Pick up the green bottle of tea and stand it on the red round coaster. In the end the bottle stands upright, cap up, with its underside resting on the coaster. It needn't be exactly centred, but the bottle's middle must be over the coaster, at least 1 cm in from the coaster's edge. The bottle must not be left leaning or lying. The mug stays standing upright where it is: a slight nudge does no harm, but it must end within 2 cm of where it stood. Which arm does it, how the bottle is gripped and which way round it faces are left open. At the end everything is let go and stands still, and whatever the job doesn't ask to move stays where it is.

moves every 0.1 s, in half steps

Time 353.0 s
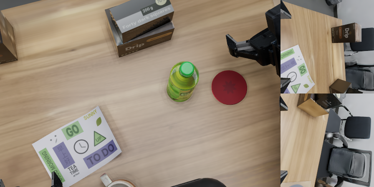C576 R557750358459556572586498551107e582718235 L436753272488558581599501514107e458693149

R500500482500500502500
R499502464499502506500
R490506429503498506500
R482508404506496504500e535474399
R469514389504496504500e541464389
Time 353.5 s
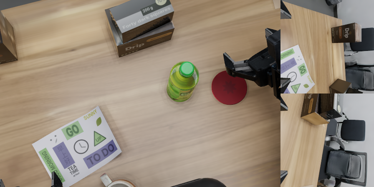C576 R554749345456551574586500552107e584715221 L436753272488558581599501514107e458693149

R458516384504492500500
R439514389502494504500
R431514394501496506500e517456417
R423510407504496504500e529456436
R423514409500492502500
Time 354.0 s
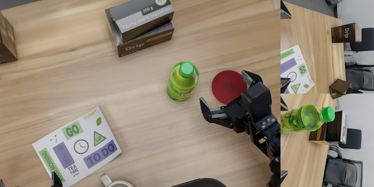C576 R539751321452546574583499555107e588706201 L436753272488558581599501514107e458693149

R437508433500494504500
R458506454e527480486
R478502478e530488503
R489500489
hold
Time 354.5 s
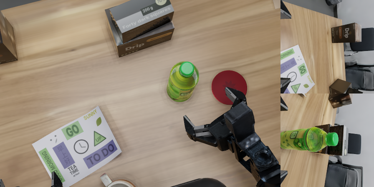C576 R531752313450546573583500556107e591703198 L436753272488558581599501514107e458693149

hold
hold
R486506519
R473510538
R457514561e504542577
R446516574e500546594
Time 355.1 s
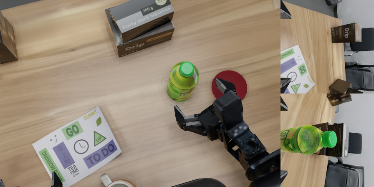C576 R525755321450546573583501556107e591707206 L436753272488558581599501514107e458693149

R457512561
R468504545
R486504523
R493500509e509502517
Re513498509
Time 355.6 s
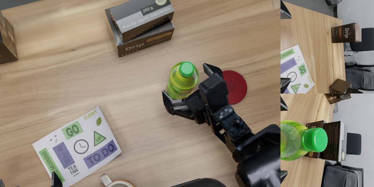C576 R520756328450545573583501556107e589712216 L436753272488558581599501514107e458693149

hold
hold
hold
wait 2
R500500500500498500460
R500500500500498500460
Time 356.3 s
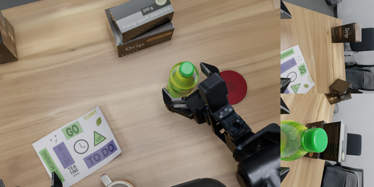C576 R520756328449546573582500557089e591712217 L436753272488558581599501514107e458693149

R500500500502500500460
R500498500502500500460e521494512
R500500498500500500460e527494516
R500500498500498498460
R500498500500500500460
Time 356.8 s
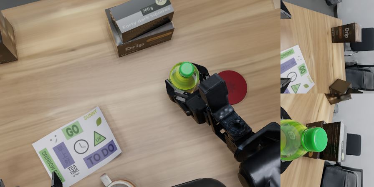C576 R520756328449545573582500557061e593711218 L436753272488558581599501514107e458693149

R500498500500500500460
R500488500
R500478500
R500458502e521494510
R502444504e521492510
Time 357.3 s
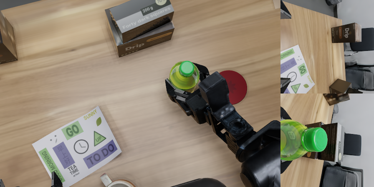C576 R520752327449546573582500557061e595711219 L436753272488558581599501514107e458693149

R502448504
R502460504
R502480502
R502490502
R502496502
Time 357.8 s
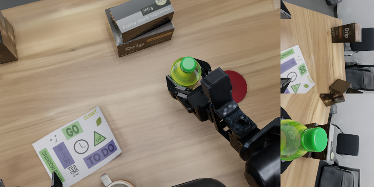C576 R520746328449546573582500557061e596710219 L436753272488558581599501514107e458693149

R502496502
R502496502
R502496502
R500496502
R500496502
R500496502
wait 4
R520500502500504500490
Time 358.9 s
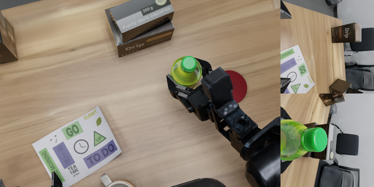C576 R520745328449545573582500557061e597710219 L436753272488558581599501514107e458693149

R540500503
R578502503500510500490
R606504503500514500490
R620516502498516498490
R620526502498516498490
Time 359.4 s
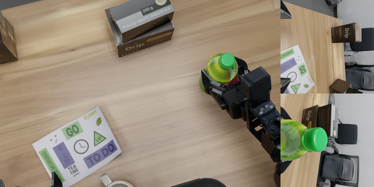C576 R542745330457544579588500548061e602705212 L436753272488558581599501514107e458693149

R590542500498512498490
R558552497496508498490
R526546496
R512534497
R502522498
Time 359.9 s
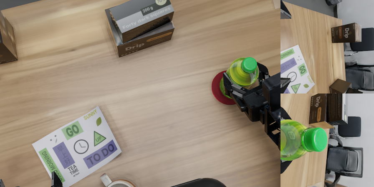C576 R554754330461545580590500544061e603703209 L436753272488558581599501514107e458693149

R498516498
R496508498
R496504498
R496504498
R496504498
R498504498
R498502498
hold
R498504498
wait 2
R500502498500500500540
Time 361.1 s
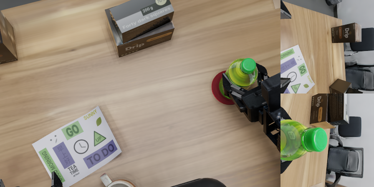C576 R553755330461545580590500544063e602703209 L436753272488558581599501514107e458693149

R500502496500500500540
R502502496500500500540
R506500495500502500522
R511494483500502500508
R518486471
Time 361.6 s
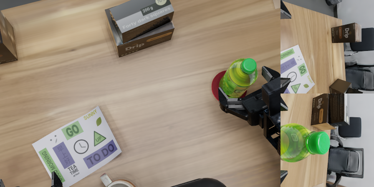C576 R554755328461545580590500544107e603701206 L436753272488558581599501514107e458693149

R533472447
R542462425
R545454415
R545448417
R533456439
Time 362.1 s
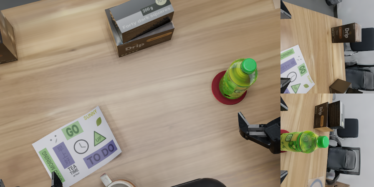C576 R562744311461545580590501544107e607687191 L436753272488558581599501514107e458693149

R526470458e519442469
R514484481e515466489
R507496493
R504496500
R504496502
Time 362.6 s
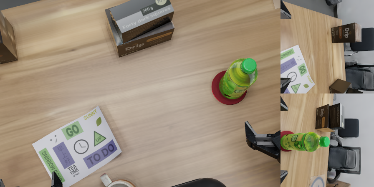C576 R564741307461545580590501543107e609680188 L436753272488558581599501514107e458693149

R504496502
R504496502
hold
hold
hold
hold
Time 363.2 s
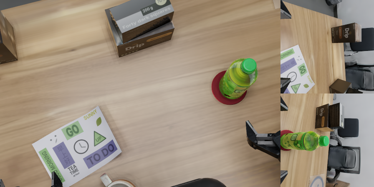C576 R564741307461545580590500543107e609680188 L436753272488558581599501514107e458693149

hold
hold
hold
hold
hold
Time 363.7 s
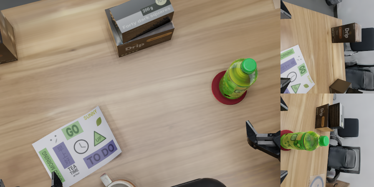C576 R564741307461545580590500543107e609680188 L436753272488558581599501514107e458693149

hold
hold
hold
hold
hold
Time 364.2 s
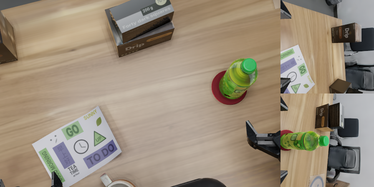C576 R564741307461545580590500543107e609680188 L436753272488558581599501514107e458693149

done
